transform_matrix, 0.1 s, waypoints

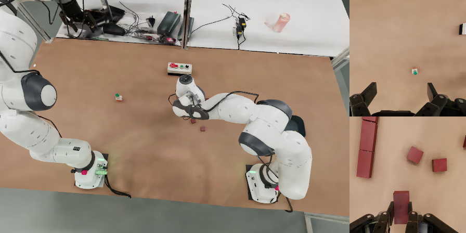R 387 -4 61, -1 2 -100, -96 -28 1, 27. L 584 515 483, 0 -8 -100, -3 -100 8, 88. Camera -141 14 1178, 39 1 -92, 8 -100 2
right matrix: 0.284 -0.959 -0.014 0.387 -0.959 -0.284 0.016 -0.004 -0.019 0.008 -1.000 0.061; gripper: 0.027
left matrix: 1.000 -0.030 -0.003 0.584 -0.031 -0.997 -0.078 0.515 0.000 0.078 -0.997 0.483; gripper: 0.088

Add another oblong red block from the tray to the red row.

right matrix: 0.298 -0.954 -0.001 0.413 -0.954 -0.298 -0.004 -0.001 0.004 0.002 -1.000 0.070; gripper: 0.000
left matrix: 1.000 -0.030 -0.002 0.584 -0.031 -0.997 -0.078 0.515 0.000 0.078 -0.997 0.483
